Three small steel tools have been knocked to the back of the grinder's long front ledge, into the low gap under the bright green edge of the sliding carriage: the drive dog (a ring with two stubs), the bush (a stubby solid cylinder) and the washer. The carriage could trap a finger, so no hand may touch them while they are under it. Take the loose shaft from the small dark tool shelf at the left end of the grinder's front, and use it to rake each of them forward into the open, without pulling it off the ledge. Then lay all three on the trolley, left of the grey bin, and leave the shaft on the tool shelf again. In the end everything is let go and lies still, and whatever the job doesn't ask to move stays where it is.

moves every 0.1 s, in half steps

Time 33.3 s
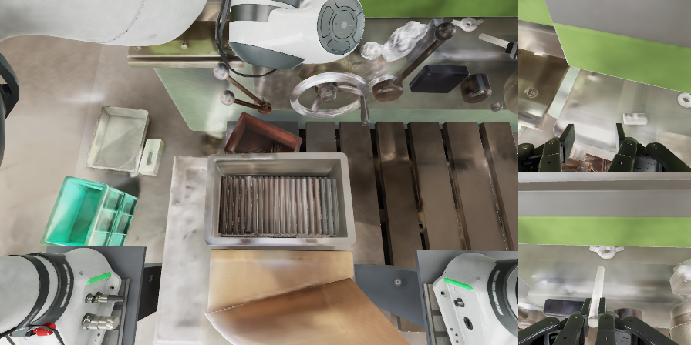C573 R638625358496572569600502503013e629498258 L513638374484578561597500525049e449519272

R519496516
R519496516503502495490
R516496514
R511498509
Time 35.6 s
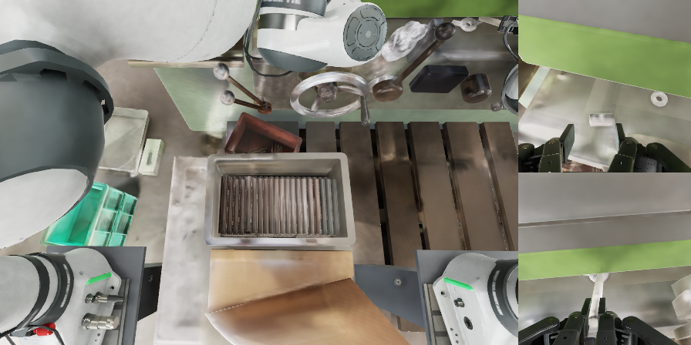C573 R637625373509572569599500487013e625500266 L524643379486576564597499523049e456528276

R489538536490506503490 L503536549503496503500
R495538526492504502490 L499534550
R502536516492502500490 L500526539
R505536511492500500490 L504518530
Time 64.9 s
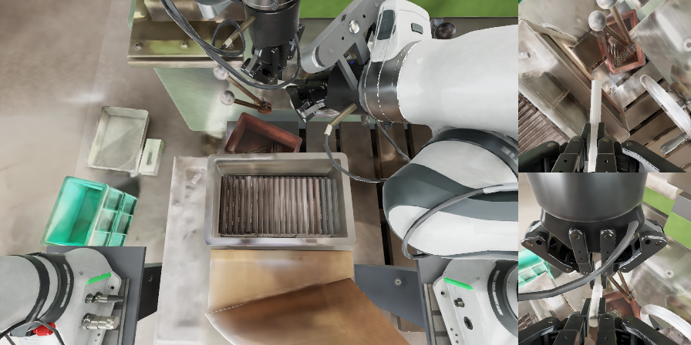C573 R515606323448572546567500574013e612493240 L508612329506600494567500574012e422498258

R499498498500500500540
R499498498500500500540
R499498498500500500540
R501502498499502498533
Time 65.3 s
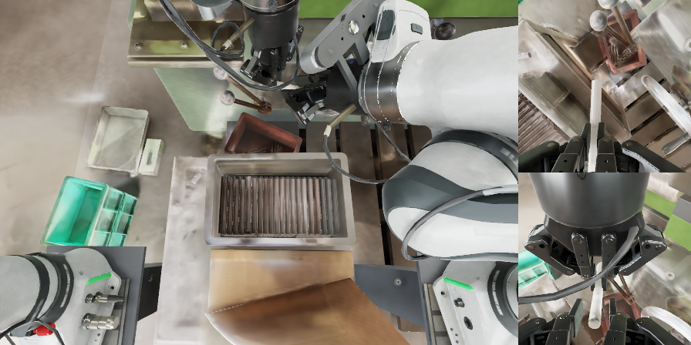C573 R515606322448572546566500575038e611493240 L508612329506600494567501574012e422498258

R504504499499502498523
R507504502498502499514 L502496501
R508504506 L502496501
R508504506
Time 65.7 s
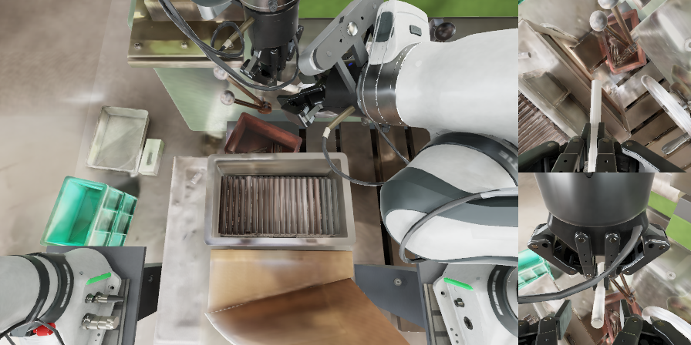C573 R514606322448572547566500575057e611493239 L508612329506600494567501574012e422498258

R507504504
R504504501
hold
hold
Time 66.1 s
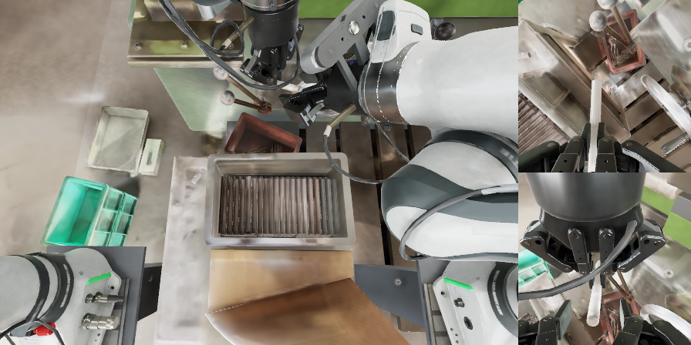C573 R515606323449572546567500574057e611493240 L508612329506600494567500574012e422498258

hold
hold
R521492486498498499500
R547486475495496495500
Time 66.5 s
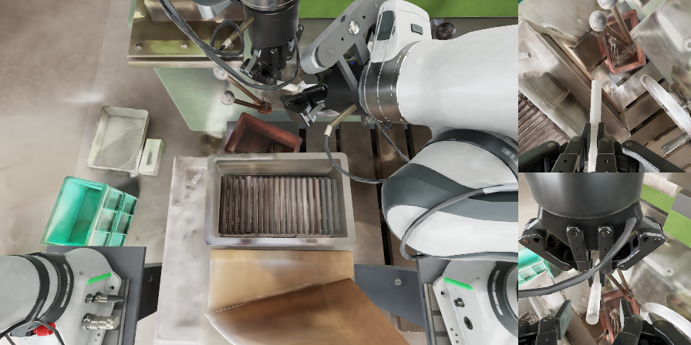C573 R516607322449573545567500574057e613493239 L508612329506600494567500574012e422498258

R575488478491500490500 L478504518504506501490
R595490484489504489500 L456508535511514501490
R602494493489508489500 L433512551515520502490
R601500499488510487500 L418514558518524504490
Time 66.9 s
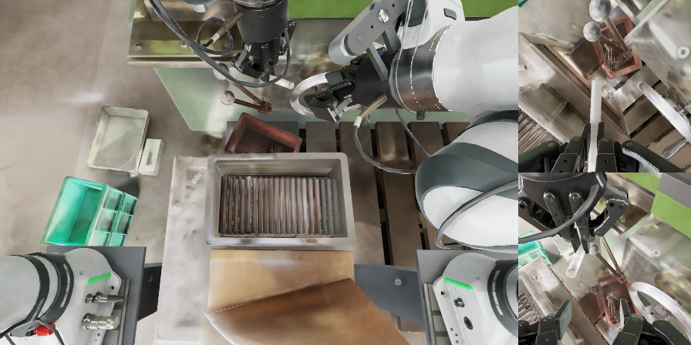C573 R526607322454579541568501573057e621493232 L504613333507600496571498571012e421498258

R600508502488510487500 L414512557519526503490
R597510505486512487500 L415510554519528503490
R595512507486512487500 L417510552520528505490
R596512509488512485500 L416510550520528505490
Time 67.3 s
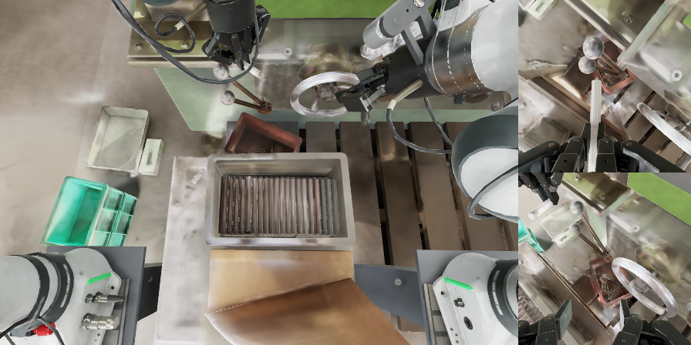C573 R543608324463586536574503568057e626494224 L491615343506600505580492559012e417497258

R594514510488512485500 L416512550519528507490
R594514512488512485500 L418514547519526507490
R593514514488512485500 L418518547519526507490
R592512516489512484500 L417520545517526508490
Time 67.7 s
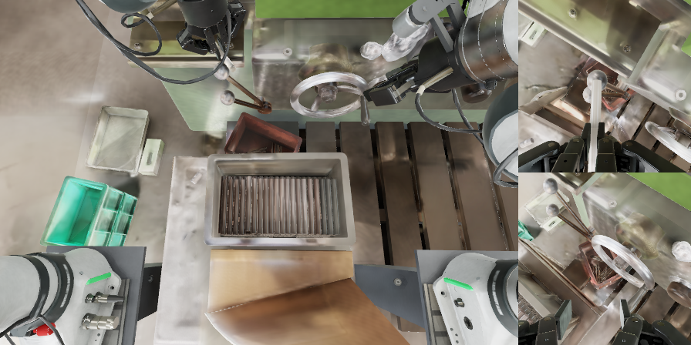C573 R557611326472591531578503562057e627495219 L479617352505599513587489548012e414496258

R591512521490516486500 L417522544517524508490
R590510525492518486500 L417522544517524510490
R590512527492522488500 L418522541517524510490
R589512530495526489500 L419524539515524510490
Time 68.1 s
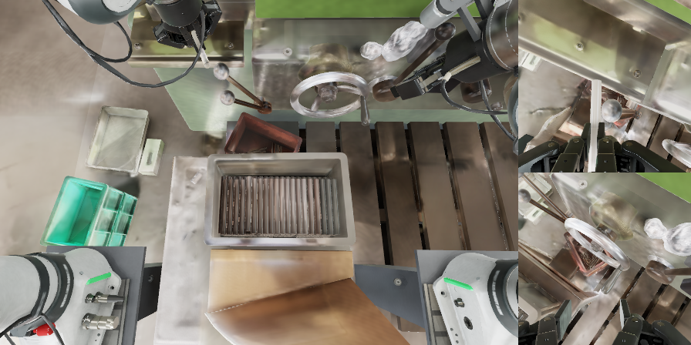C573 R571613328480594528583502555057e625495217 L467621359503598520592489537012e412496259

R587514530496532493500 L421526538515522510490
R585516531498534494500 L420526541516522512490
R584520533501538496500 L422528540516522512490
R584524533501542496500 L422532542516522512490
